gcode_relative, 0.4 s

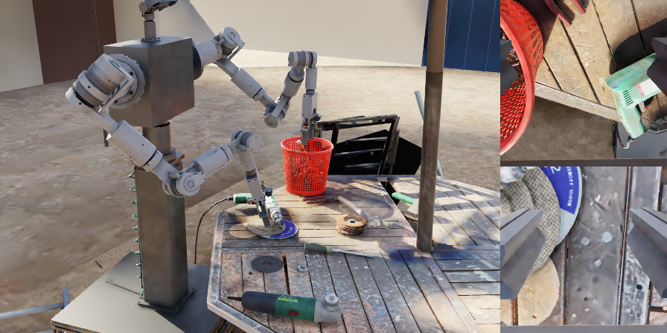R 350 61 101, 20 26 -95, 40 -90 -16, 52. L 398 460 287, -1 -3 -100, -2 -100 3, 74. Camera 901 -1614 948, -32 88 -34, 94 34 0

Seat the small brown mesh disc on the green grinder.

T1 G91 G1 X-9.1 Y48.7 Z-39.3 A1.4 B-17.8 C2.4 S52.3
